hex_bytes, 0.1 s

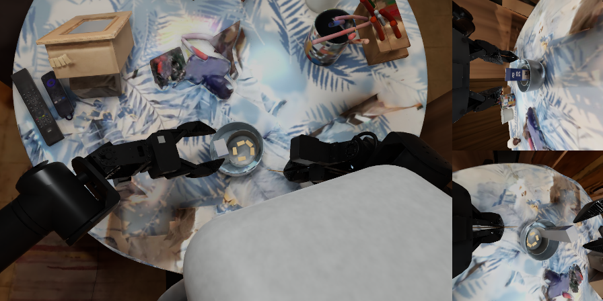R 152 814 121, -44 90 2, 12 3 99, 1. L -19 716 163, 79 56 26, -30 -2 95, 60. Camera 870, 0 98 21, 100 0 0

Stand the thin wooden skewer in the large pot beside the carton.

94784575A8108E9829FFF8898446CE80F86390059E
